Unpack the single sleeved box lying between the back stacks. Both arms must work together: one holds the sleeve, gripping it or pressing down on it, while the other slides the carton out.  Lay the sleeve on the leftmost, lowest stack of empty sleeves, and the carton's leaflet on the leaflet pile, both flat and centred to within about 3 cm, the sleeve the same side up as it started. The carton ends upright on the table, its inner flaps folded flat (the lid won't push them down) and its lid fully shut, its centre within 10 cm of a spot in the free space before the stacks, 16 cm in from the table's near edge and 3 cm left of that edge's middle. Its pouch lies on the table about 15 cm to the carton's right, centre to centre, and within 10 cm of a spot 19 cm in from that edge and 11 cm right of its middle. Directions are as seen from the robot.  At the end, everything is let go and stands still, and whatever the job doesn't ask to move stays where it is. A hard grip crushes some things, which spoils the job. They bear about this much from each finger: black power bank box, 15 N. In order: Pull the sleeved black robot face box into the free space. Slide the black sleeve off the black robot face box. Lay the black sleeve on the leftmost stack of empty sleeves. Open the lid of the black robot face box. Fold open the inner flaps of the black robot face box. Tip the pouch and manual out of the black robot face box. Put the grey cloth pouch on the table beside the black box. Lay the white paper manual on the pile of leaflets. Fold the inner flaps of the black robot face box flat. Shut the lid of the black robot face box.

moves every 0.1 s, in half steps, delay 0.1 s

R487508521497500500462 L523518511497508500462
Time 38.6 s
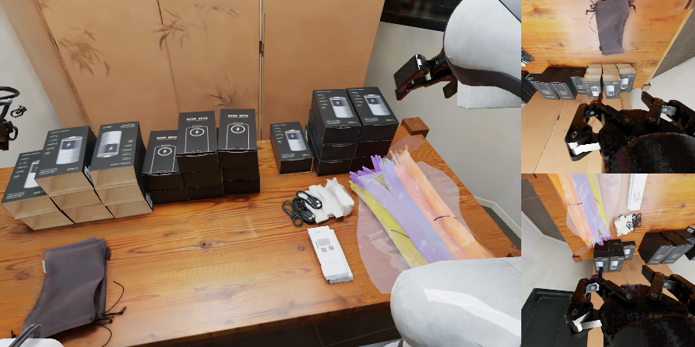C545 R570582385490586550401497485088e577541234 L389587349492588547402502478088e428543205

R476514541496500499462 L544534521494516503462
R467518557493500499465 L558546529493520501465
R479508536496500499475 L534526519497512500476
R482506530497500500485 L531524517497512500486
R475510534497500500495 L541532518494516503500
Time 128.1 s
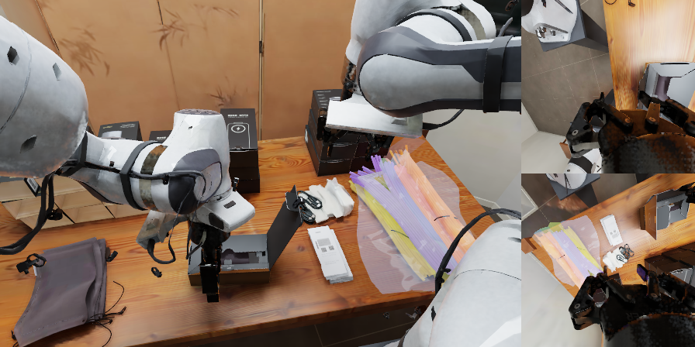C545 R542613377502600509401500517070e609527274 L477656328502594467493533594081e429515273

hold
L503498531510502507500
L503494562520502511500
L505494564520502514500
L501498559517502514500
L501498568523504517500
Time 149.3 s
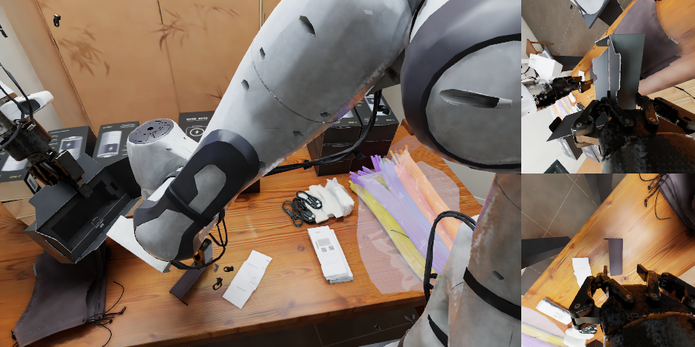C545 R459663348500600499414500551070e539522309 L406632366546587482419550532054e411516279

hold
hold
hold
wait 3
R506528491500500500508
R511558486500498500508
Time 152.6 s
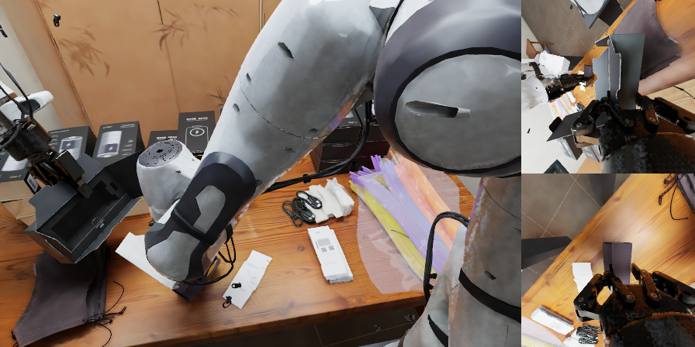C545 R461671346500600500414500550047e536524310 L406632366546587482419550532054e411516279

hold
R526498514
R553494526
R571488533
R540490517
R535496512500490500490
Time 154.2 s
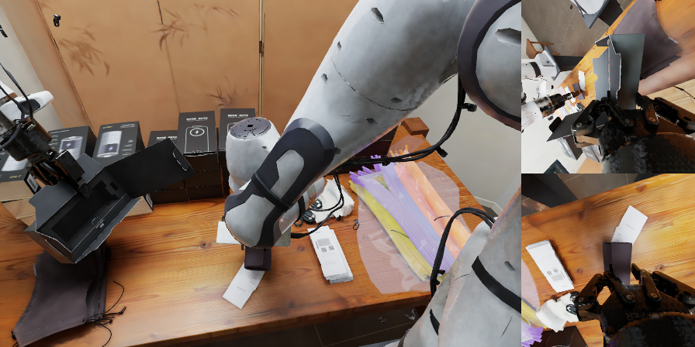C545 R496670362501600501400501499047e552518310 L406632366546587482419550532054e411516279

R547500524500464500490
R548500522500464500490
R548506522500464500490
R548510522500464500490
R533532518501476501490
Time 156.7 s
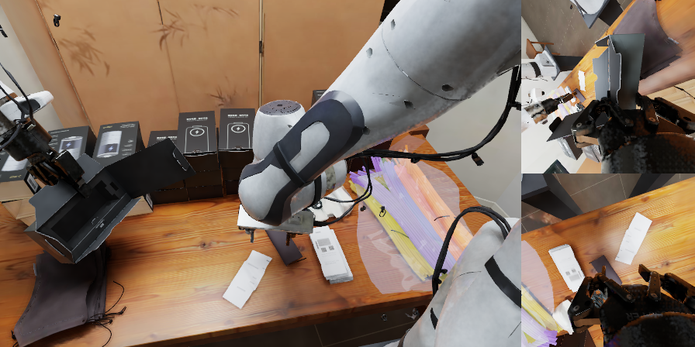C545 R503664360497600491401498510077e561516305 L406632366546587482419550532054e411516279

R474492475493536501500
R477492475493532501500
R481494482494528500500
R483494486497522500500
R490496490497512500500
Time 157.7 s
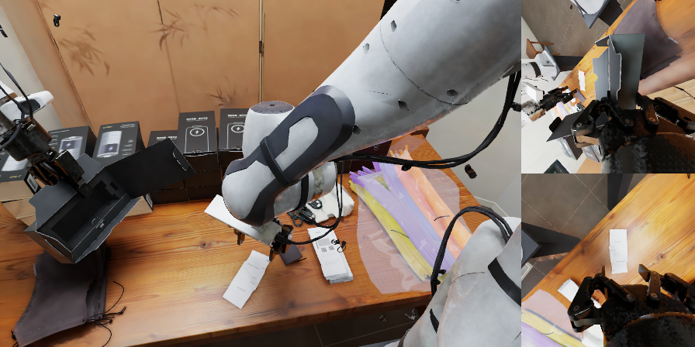C545 R496662352492599486414500550077e562515303 L406632366546587482419550532054e411516279

R494498494499506501500
hold
hold
hold
R493530496500496500500
R489558492500490500500
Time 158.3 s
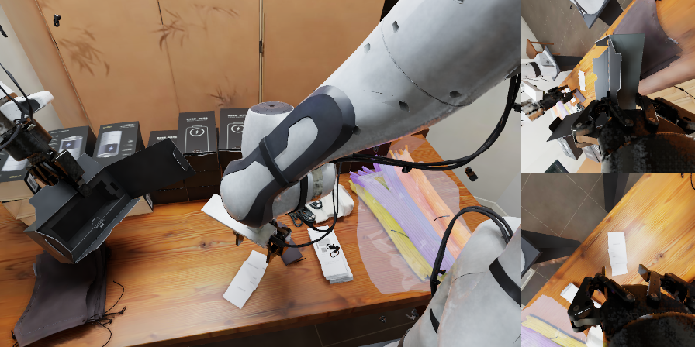C545 R495662351491599486415500553077e561516303 L406632366546587482419550532054e411516279

R489558494500492500500
R490552499
R493546499499496501500
R497542497
R496528501
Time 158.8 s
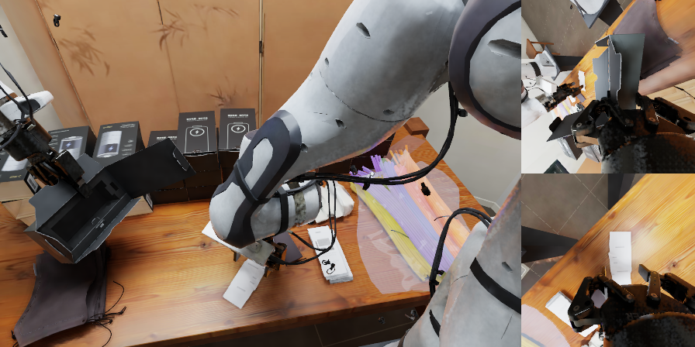C545 R494676349493599485413501549077e548519310 L406632366546587482419550532054e411516279

R496510501
R500514500
R500520500
R499512501
hold
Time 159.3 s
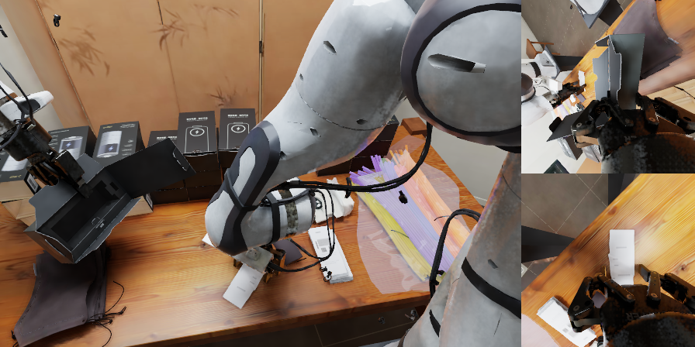C545 R493680349493599485412501548077e543521313 L406632366546587482419550532054e411516279

R500498503501500501460
R501500501500500500460
R501500499500500500460
R501500499500500500460
R504498499500500500460
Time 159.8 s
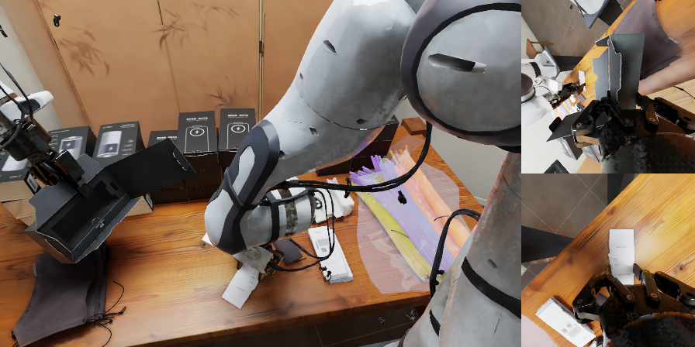C545 R493680350492599485412500548053e543521313 L406632366546587482419550532054e411516279

R501500501500502500460
R501482501500502500460
R500464500500500500460
R503452497
R504456496
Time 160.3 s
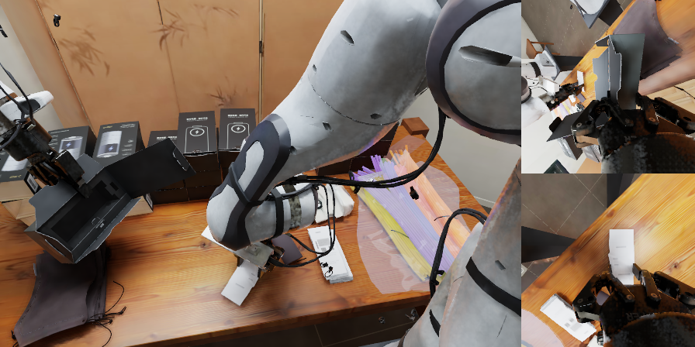C545 R493675350492599485413500549052e547520311 L406632366546587482419550532054e411516279

R504478499
R501494501
R501504501
hold
hold
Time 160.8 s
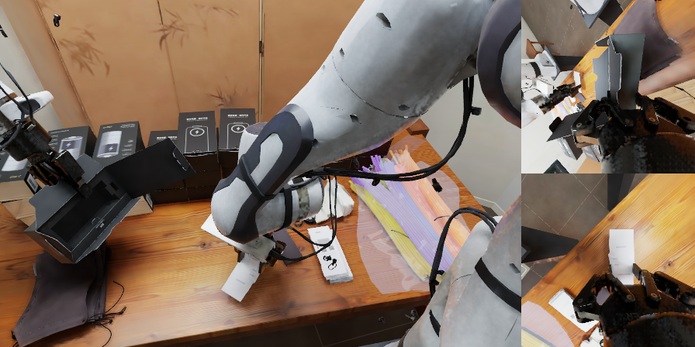C545 R493671349492598485413500549052e553517308 L406632366546587482419550532054e411516279

hold
R526488508
R551472517
R569460518
R543472508
R541488510500488500490
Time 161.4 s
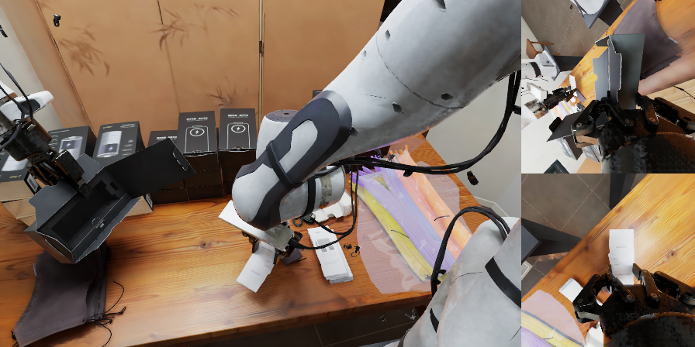C545 R503666353492599485413500549052e561516305 L406632366546587482419550532054e411516279

R552494518501478499490
R562488522500480500490
R558488521500474500490
R552498518499466499490
R561504523499464499490
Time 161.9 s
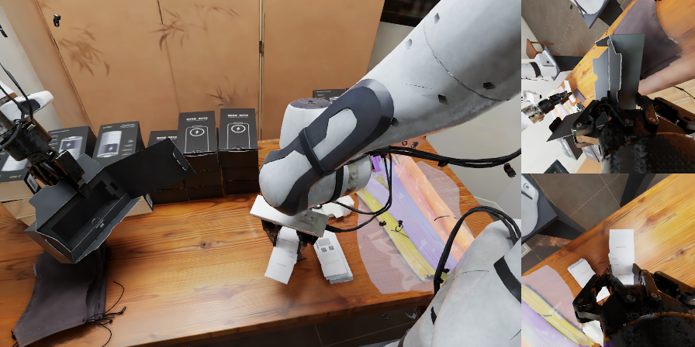C545 R515663357495599484404500529052e569515302 L406632366546587482419550532054e411516279

R561502526500464500490
R551500522500468500490 L530508498500498497490
R544500515500474500490 L558516498499496493490
R538500512500476500490 L575520498497494492490
R540502514500476500490 L569518501497492492490
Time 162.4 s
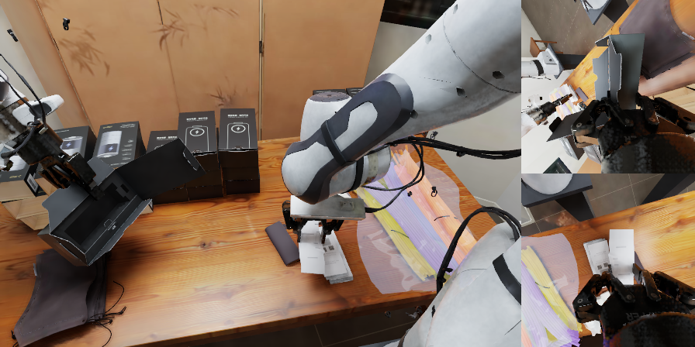C545 R528664362500599483400500500052e571515303 L414634365549585481421553530054e412516280

R541506515500476500490 L565516499498492490490
R540508517500476500490 L566518498498494490490
R528522511500484500490 L568520499497494492490
R514534506500492500490 L569518501497494492490
R506542503500494500490 L568518499499494493490
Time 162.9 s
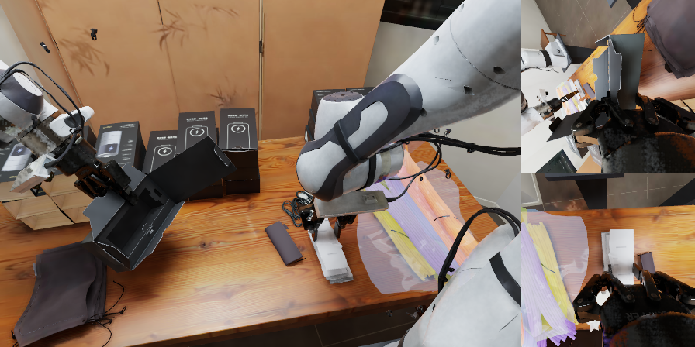C545 R537667366503599484402500482052e570515305 L431639365558580482424560524054e414516281

R501528501 L568518499499494493490
R499512501 L568518499498492490490
R499504501 L566520501498492490490
R499508499 L565520499498494490490
R500510500 L568518499497494492490
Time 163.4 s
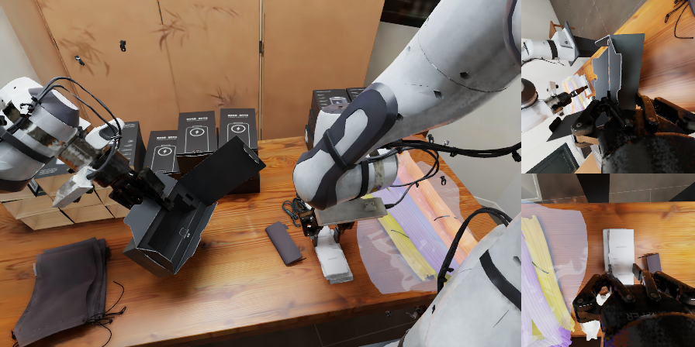C545 R538673366504599484402500480052e565516311 L449643365565574484428567519054e418517284

R499510499 L568518499497494492490
R499504501500500500518 L568520499499494493490
R499502501500500500518 L568518499498494490490
R500500500500500500518 L565518499498494490490
R500500497500500500512 L557536499498494490490
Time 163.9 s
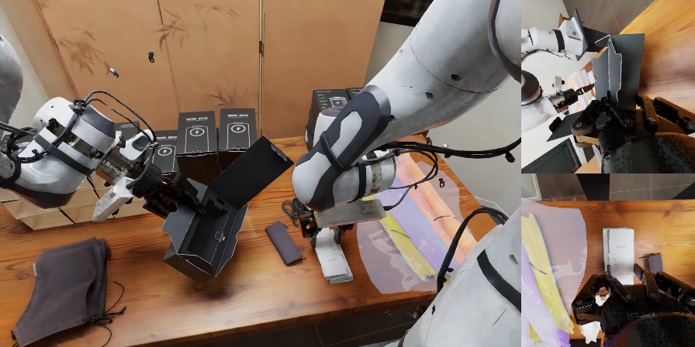C545 R538674366504599484402500480062e564517312 L467648364572568485433573513054e423518290

L547552501498494490490
R499500499 L535552501498496490490
R500470500497500500500 L518542504500498494490
R500440500493500499500 L504534504500500494490
R501420499493502499500 L497528500
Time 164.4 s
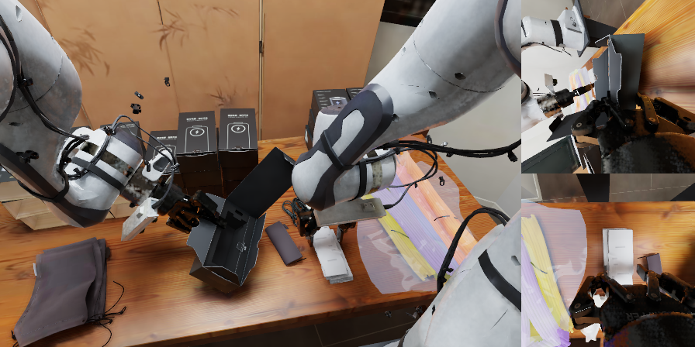C545 R537671366504598483402500479070e565516310 L476659364577563487438578511054e430523300

R504432499493502499500 L500522500
R504462496 L501506501
R501486499
hold
hold
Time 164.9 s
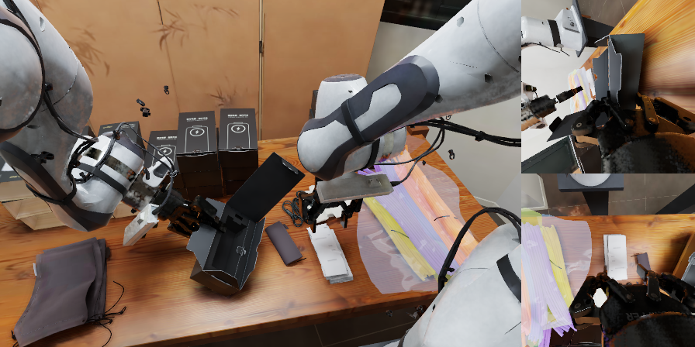C545 R538659366504598479402500480070e575515301 L476662364577562487439579510054e432525304

hold
L501500499501500501516
L504500499501500501516
L507506499499500501532
L510510498499500501525
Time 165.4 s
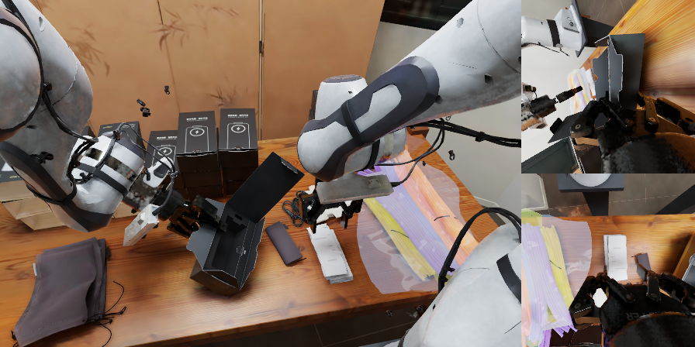C545 R538659366504598479402500480070e575515301 L476663364577562487439578511066e432525304

L503514500500500500516
L499514501500500500506
L493516501
L493514504
L494514503
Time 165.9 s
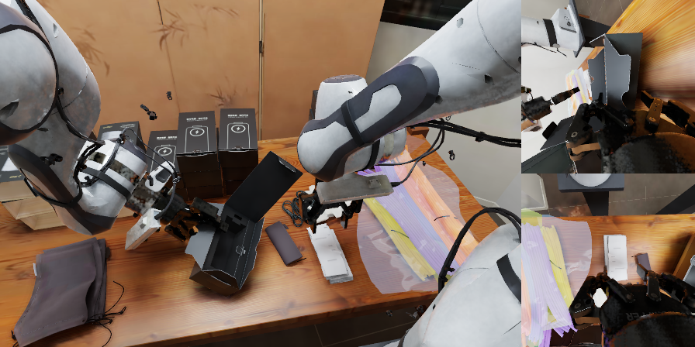C545 R538659366504598479402500480070e575515301 L476666364577562486438578511086e433526306

L494512503
L497506500
L497506503
L497510503
L497510503
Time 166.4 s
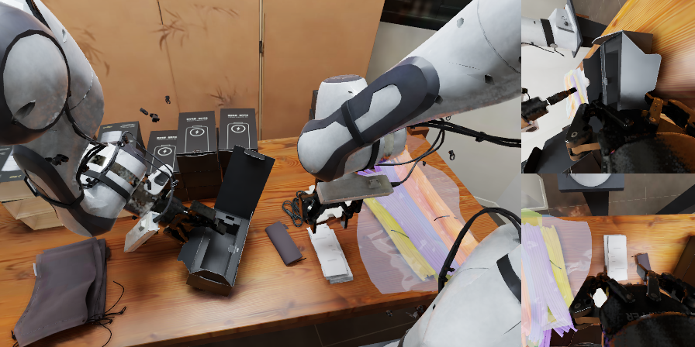C545 R538659366504598479402500480070e575515301 L474669364577562486438578511086e434528309

L497508500
L496504501
L496504501
hold
hold
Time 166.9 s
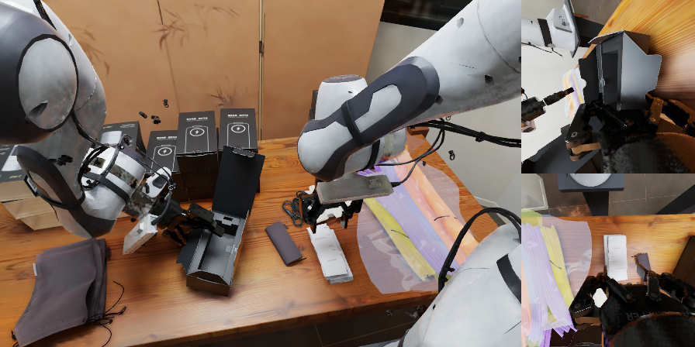C545 R538659366504598479402500480070e575515301 L473671364577562486438578511086e434529311

hold
hold
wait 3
L489500503
L476500504
L466496503
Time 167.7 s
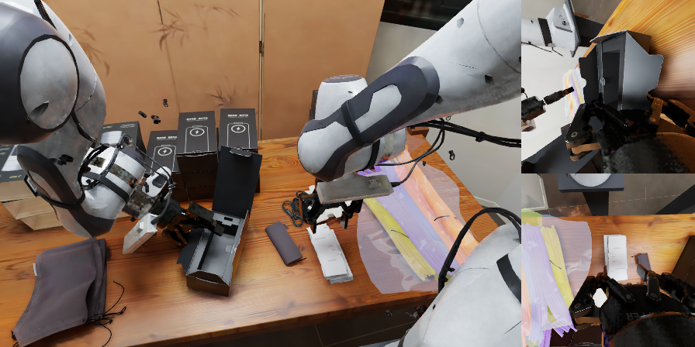C545 R538659366504598479402500480070e575515301 L472671365577562487438578510086e434529311

L466494503
L472472503
L477448503
L493432499501500507500
L504436493503500511500
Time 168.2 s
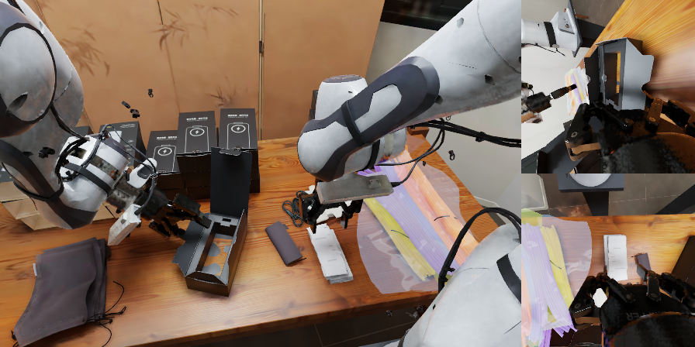C545 R538659366504598479402500480070e575515301 L466664367577563487438578511086e430526307

L528456488504500524500
L539470488503500531500
L548488485506500540500
L547498481507500541500
L544512476509498545500
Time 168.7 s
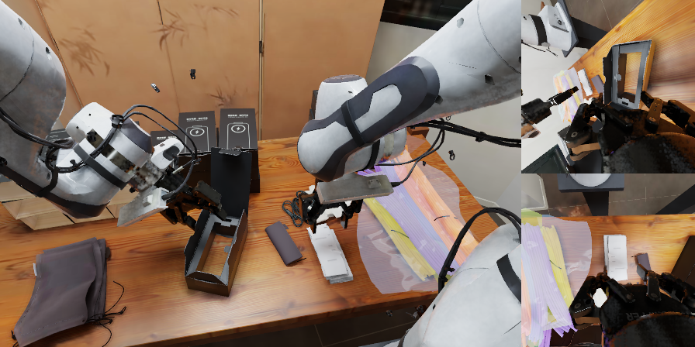C545 R538659366504598479402500480070e575515301 L475655364559580490421560514086e427518290

L544516473507498547500
L529520476508500549500
L514520480508500549500
L498520487510500549500
L498520487510500549500
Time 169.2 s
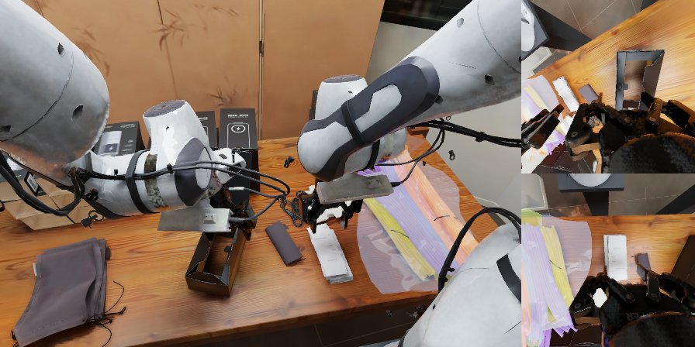C545 R538659366504598479402500480070e575515301 L483660358520598496404521516086e431517284

L479512496506498534484
L460502506504500518484
L445500510501500504460
L449502506501500501468
L475514503501502499470
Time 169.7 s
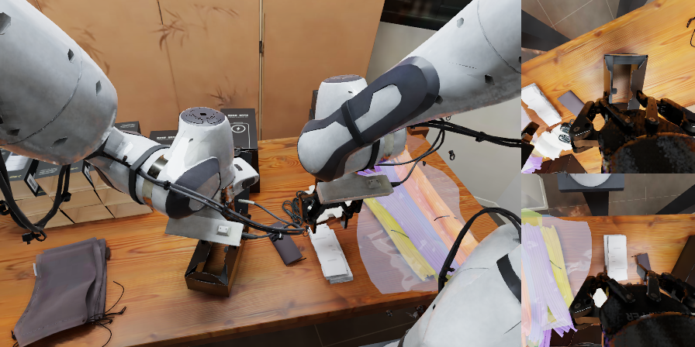C545 R538659366504598479402500480070e575515301 L476663358499600499401499516066e432518285

L489524503501502499479
L501522501500500500489
L501514501
L501506501
L501506501
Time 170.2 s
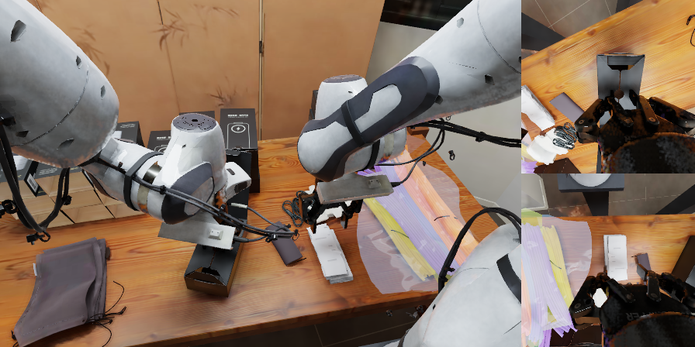C545 R538659366504598479402500480070e575515301 L473666358499600499401499516040e433518286

L501506501
L501506501
L501506501
L501506501
L501506501
L501506501
L501506501
L501506501
L501506501
L501506501
L501506501
L501506501
L501506501
R478470531493510499460 L498470470492504503474
R454442561487522499460 L495434442482508504474
R444434568486520500460 L491434427480508503477
R455454551489516500460 L482466432484502502488
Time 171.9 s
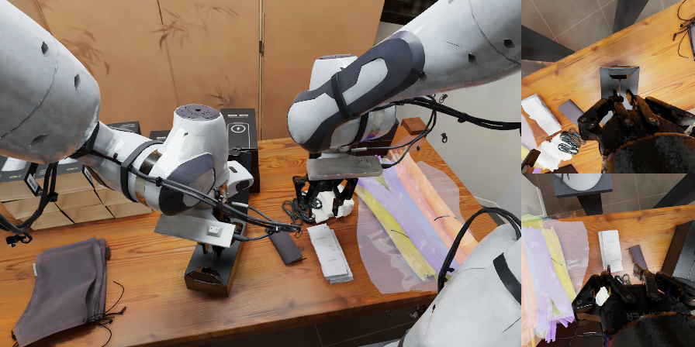C545 R532651374503596474401500490052e572515304 L473659350497600491402499520022e429516281

R466466540490516502460 L481504431486500503500
R476472530493510501463 L494500455490500502500
R472470534492510500473 L495494459492502500500
R466468537492514500483 L487506451490500502500
R459456547489516500492 L487510436487500502500
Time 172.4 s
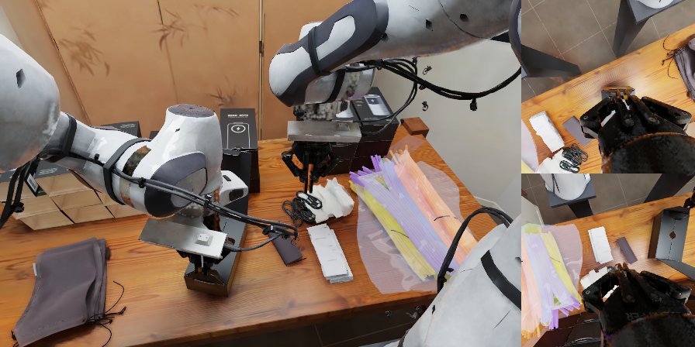C545 R525642383499594467400500503004e565516311 L469657336495598479402499520015e423515274

R473472533492510500500 L493502459493500501500
R471476530493510501500 L500508494
R462472536493514501500 L504522516
R452460546490514502500 L504532521
R468476533494508500500 L503520514
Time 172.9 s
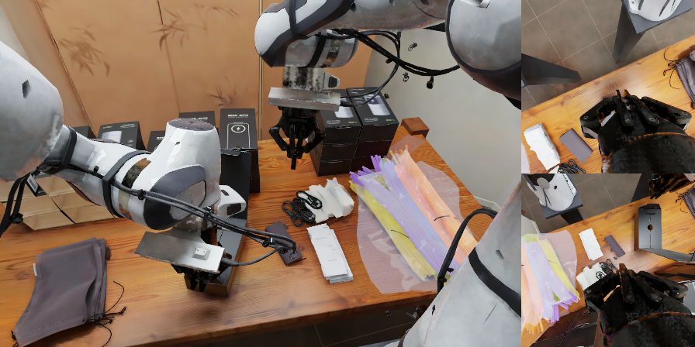C545 R516633393494592461401500515000e558519318 L468661331493597475402499520015e423515275

R459492524496506501500 L503504520
R444496520497506500500 L506498528
R427492526497504500500 L507502535
R449496520497502500500 L504504524
R461502512 L502504516
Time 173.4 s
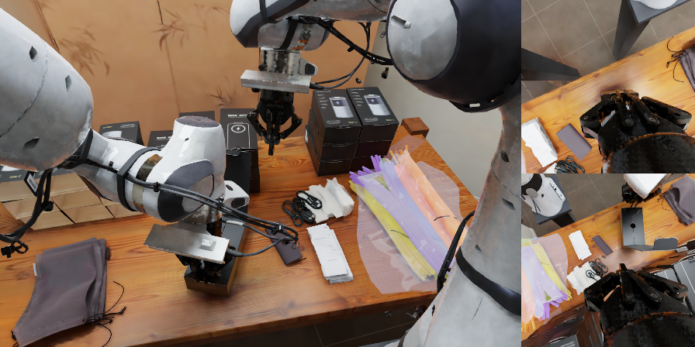C545 R503630399493591458402501520000e550523324 L470663337494597475402499520015e428516281

R463504509 L500504511
R453508507 L502506513
R460508506 L503508511
R473504507 L500506508
R477502506 L500504508
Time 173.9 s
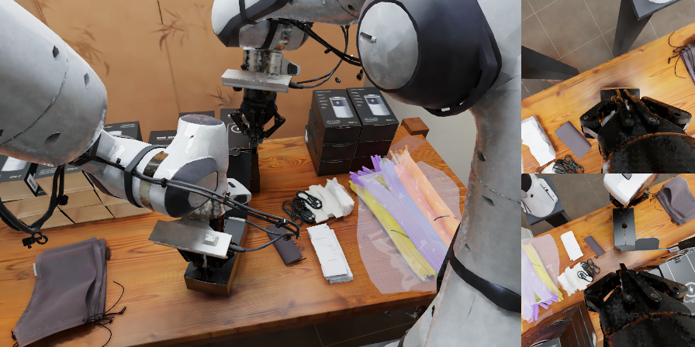C545 R494631401492590458402501520000e545526328 L470664339493596475402499520015e431517283

R479502504 L500502508
R480504503 L500502506
R486502503 L500502503
R492502500 L500506506
R494502500 L500508506
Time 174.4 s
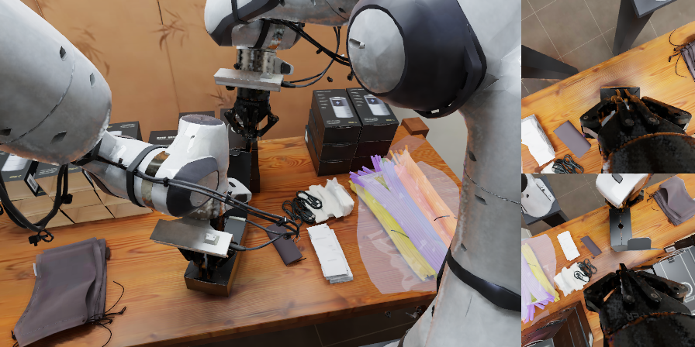C545 R491631402492590458402501520000e544527329 L470665340493597475402499520015e431517284

R496502501 L500510506
R496502501 L500510506
R496502501 L501510507
R496502501 L501508507
R496502501 L500508506
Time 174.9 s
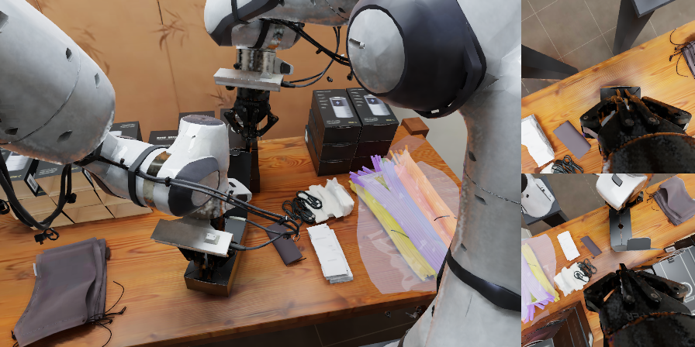C545 R491631402492590458402501520000e544527329 L470666340494596474402499520015e432518285

L500508506
L500508506
L500508506
L500508506
L500508506
L500508506
L500508506
L500508506
L500508506
L500508506
L500508506
L500508506
R488496477 L487482507503500494536
R476492456 L475454509501500490536
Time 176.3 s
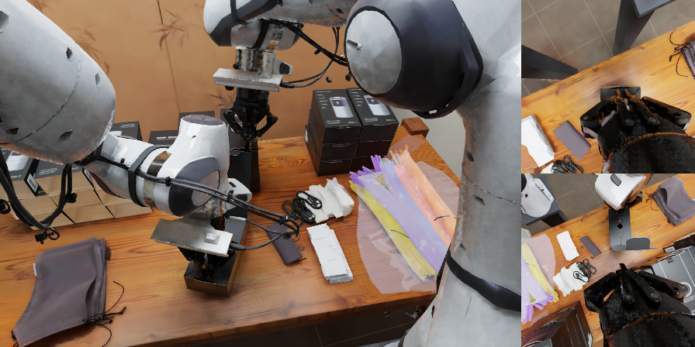C545 R490631402492590457402500520000e544527328 L470665341494596474402499520016e431517284

R470490445 L465436505501498487533
R475490442507500499500 L453444507501498484523
R484494439508500497500 L446464515501500482514
R481492431508500497500 L438468520500500480500
R490496456 L463474512500500486500
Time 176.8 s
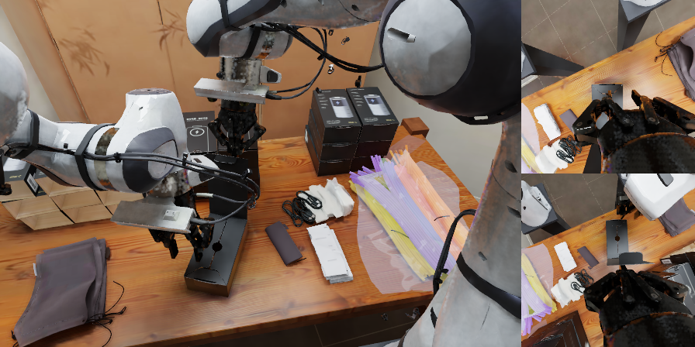C545 R483628387492591460402500520000e547522320 L459653344507597475403512519051e419515274

R494506460504500499500 L465476507501498487500
R492514448507500499500 L455476512503496486500
R485514427510500498500 L434466519503494483500
R492506451507500499500 L456474507500498489500
R498516462504502499500 L465484502500492494500
